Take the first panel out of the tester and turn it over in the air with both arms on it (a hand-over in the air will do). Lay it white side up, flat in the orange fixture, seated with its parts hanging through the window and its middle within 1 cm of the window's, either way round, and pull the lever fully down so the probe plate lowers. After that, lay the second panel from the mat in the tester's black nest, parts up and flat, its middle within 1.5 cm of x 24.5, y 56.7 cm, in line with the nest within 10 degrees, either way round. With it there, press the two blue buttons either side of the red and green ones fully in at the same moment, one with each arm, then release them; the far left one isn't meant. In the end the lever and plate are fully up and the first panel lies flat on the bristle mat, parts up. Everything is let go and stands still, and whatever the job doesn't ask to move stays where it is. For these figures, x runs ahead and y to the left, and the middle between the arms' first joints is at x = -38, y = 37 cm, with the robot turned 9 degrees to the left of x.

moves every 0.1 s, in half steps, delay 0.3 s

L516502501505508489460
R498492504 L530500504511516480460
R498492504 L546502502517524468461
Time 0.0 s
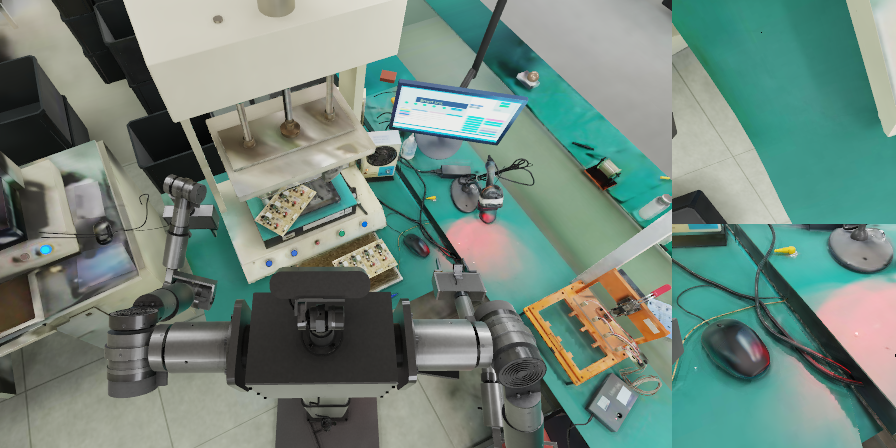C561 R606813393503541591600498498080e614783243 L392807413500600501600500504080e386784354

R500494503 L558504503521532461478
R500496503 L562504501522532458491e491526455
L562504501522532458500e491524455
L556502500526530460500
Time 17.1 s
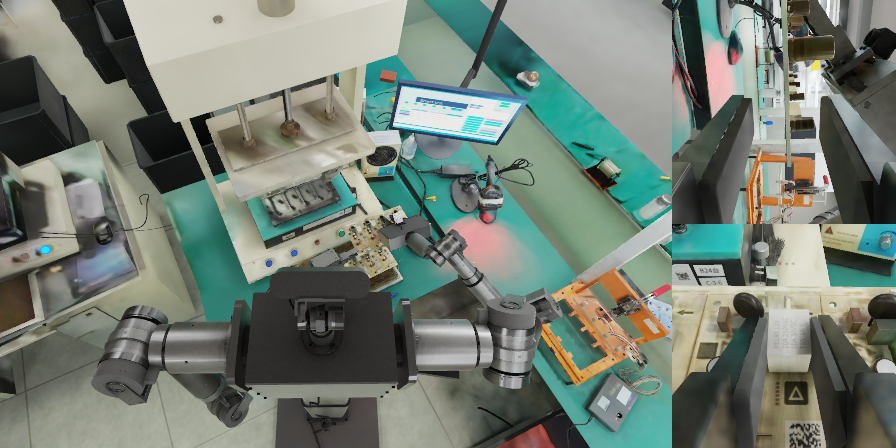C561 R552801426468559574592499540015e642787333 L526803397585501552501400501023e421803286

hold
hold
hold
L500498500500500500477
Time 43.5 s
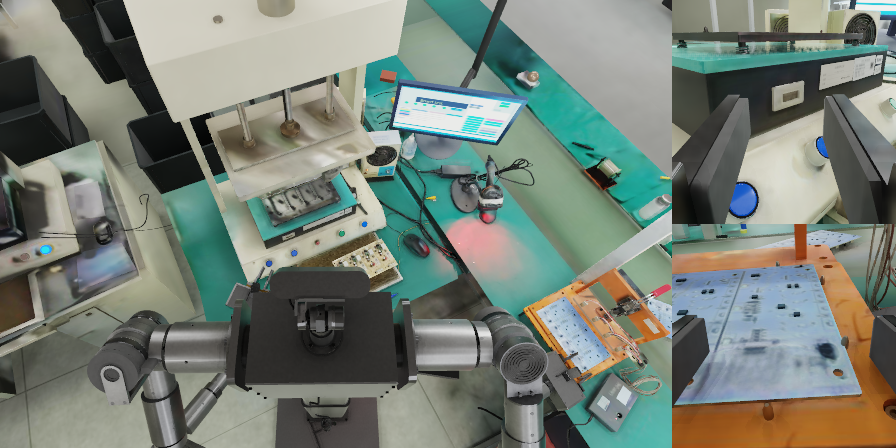C561 R706828310589521541541506409060e602765225 L449819386536493593593499464026e399790246

R498502504
R496500505
R496500508
R496502505
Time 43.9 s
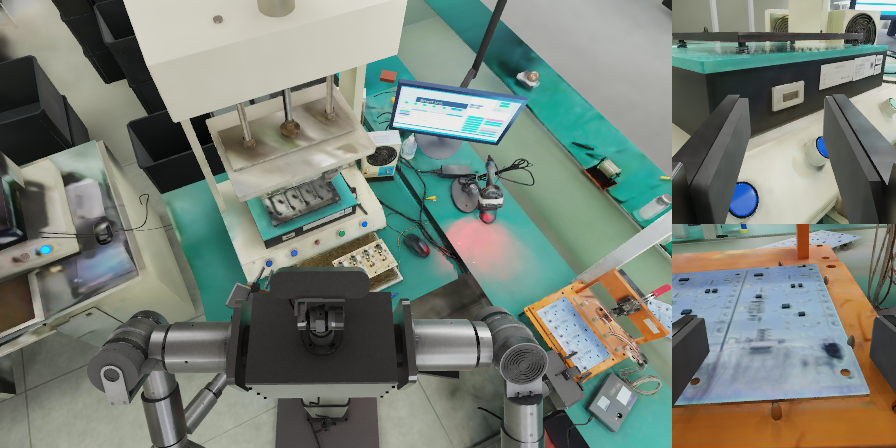C561 R706829311589521541541505409060e601766225 L449819386536493593593499464026e399790246

R496500505
R497500507
R497502507
R496502505
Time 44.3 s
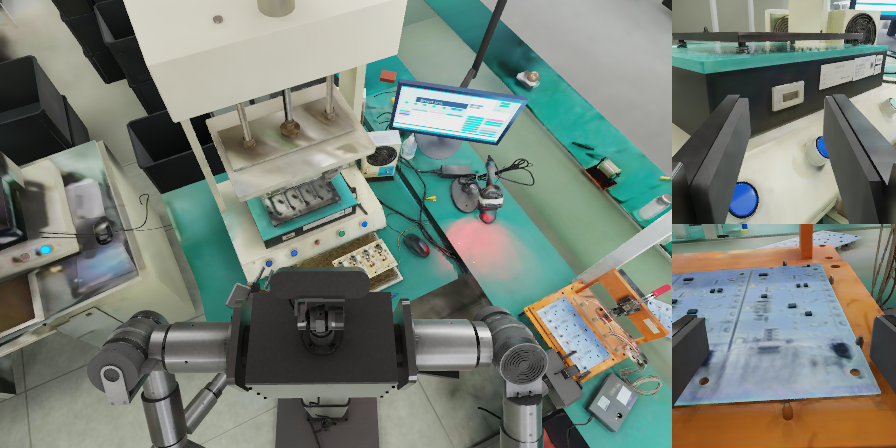C561 R705829312589521541541505409060e601767226 L449819386536493593593499464026e399790246

hold
hold
hold
hold
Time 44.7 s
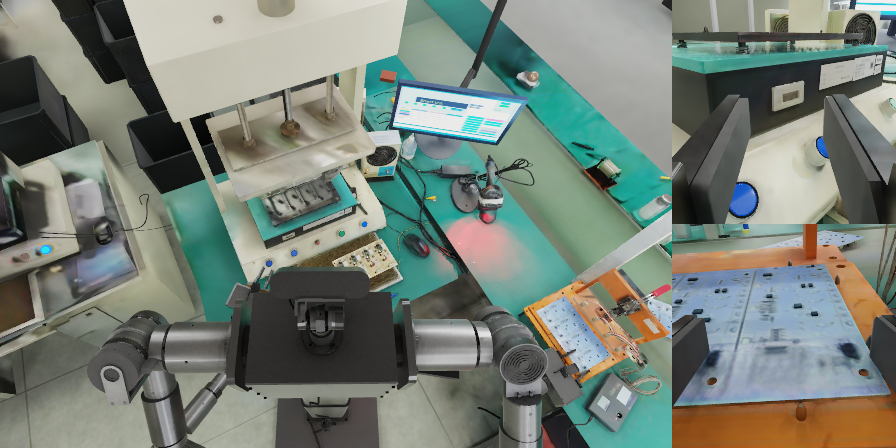C561 R705829313589521541541505409060e600767226 L449819386536493593593499464026e399790246

R498492494
R496482488
R496478483
R497480482
R499488488
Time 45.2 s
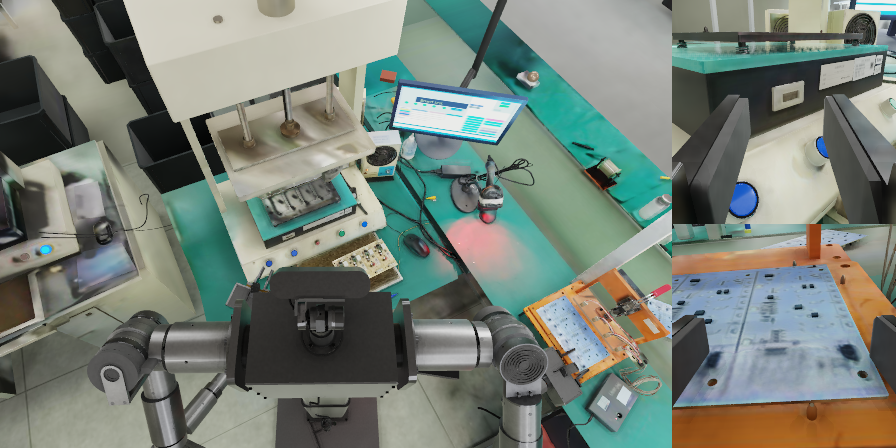C561 R704828313588521541541507409060e600767226 L449819386536493593593499464026e399790246

R499496496
hold
hold
R475490513498500494462
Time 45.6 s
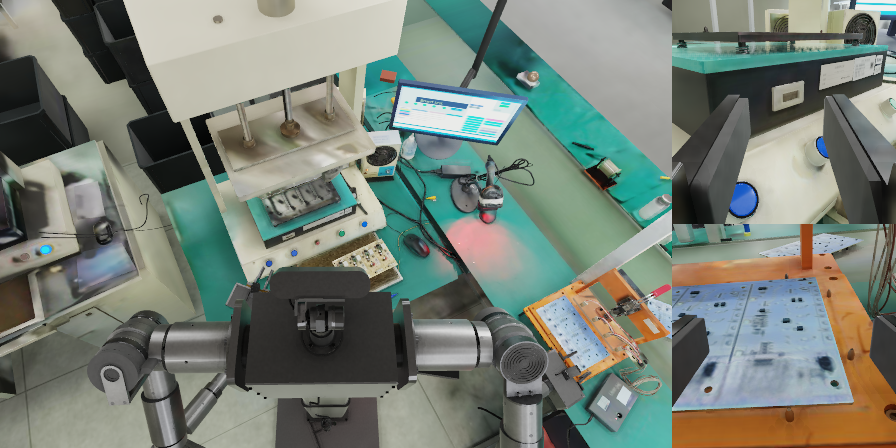C561 R703825311588522542541506409060e599764223 L449819386536493593593499464026e399790246

R451478525499500488462
R418468540501500484480
R395460552498500480495
R406468547500500483500
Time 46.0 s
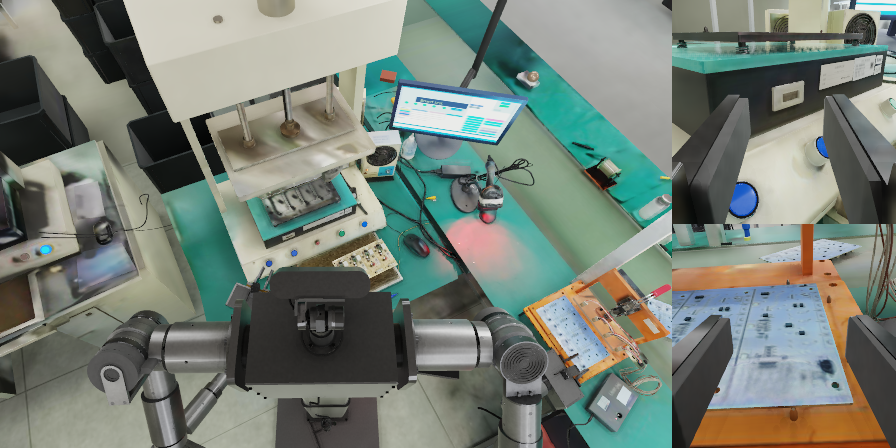C561 R701823312589519541541505409034e596764224 L449819386536493593593499464026e399790246

R429478535502500489500
R464490518
R489498505
hold
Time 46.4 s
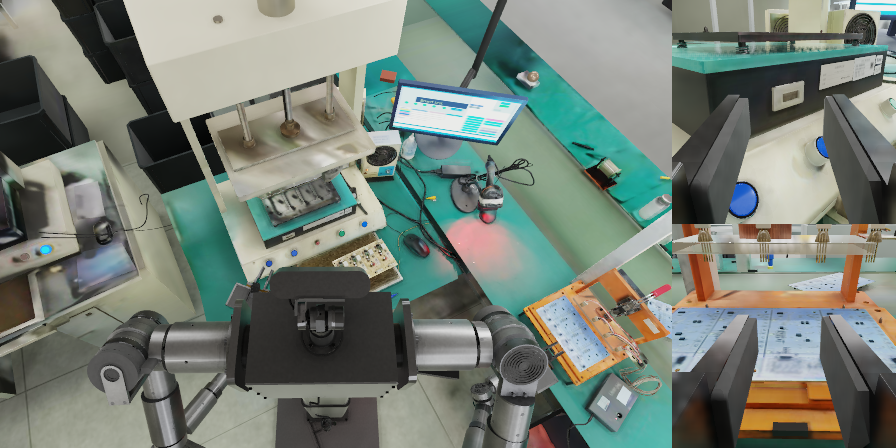C561 R683816321590508542542499409023e584767227 L449819386536493593593499464026e399790246

hold
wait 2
R513478505503500493516
R525456512505500487516
R544424521509502479505
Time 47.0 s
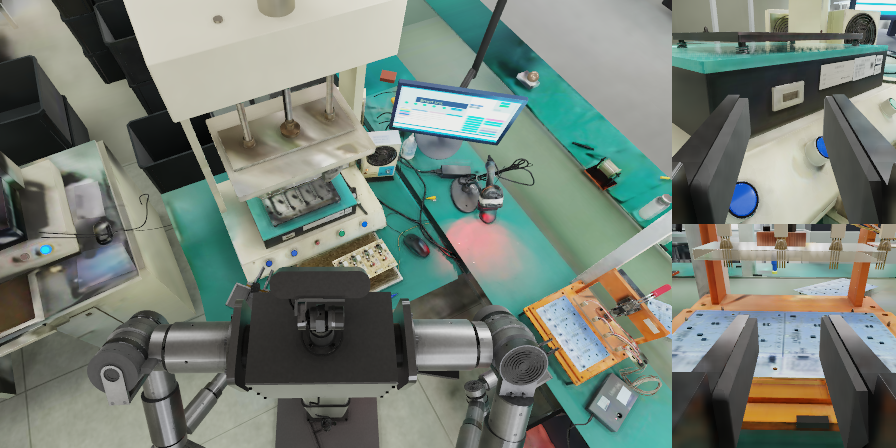C561 R679815323590507542542498409023e582768228 L449819386536493593593499464026e399790246

R558402527513502474500
R566394532513500474500
R572394533513500474500
R580402537511500478500
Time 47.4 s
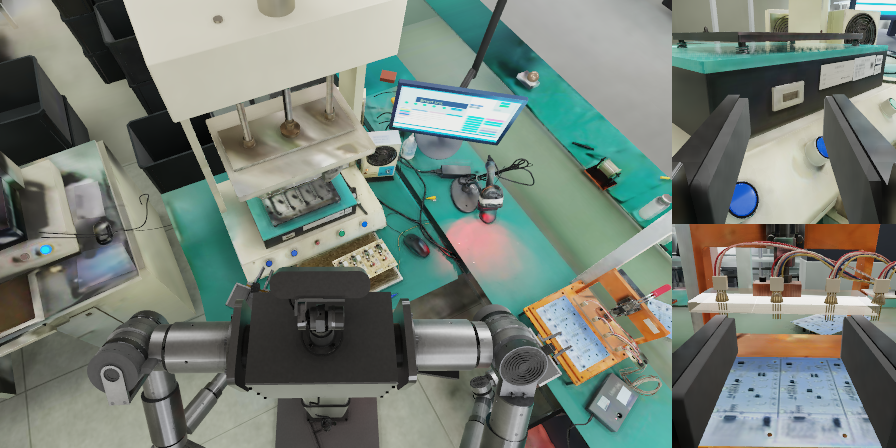C561 R686804325591494541541498409039e586771230 L449819386536493593593499464026e399790246

R586410542507500483500
R594420546505500489500
R599428547504500495500
R603434549
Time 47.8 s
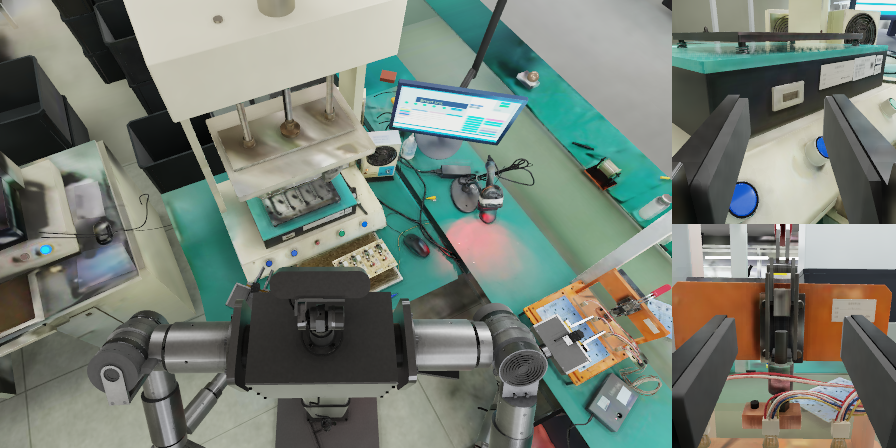C561 R702784332589476539540498408039e598777235 L449819386536493593593499464026e399790246

R606438550502498499500
R593448545e552534566
R578458538500500500500e541530564
R560474526
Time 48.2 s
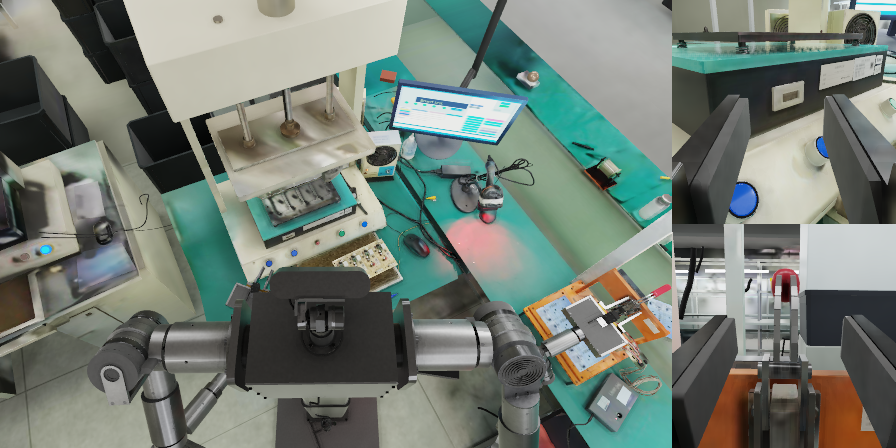C561 R722770342588473539541498409039e611783244 L449819386536493593593499464026e399790246

R545480522
R524492510
R508494504
hold
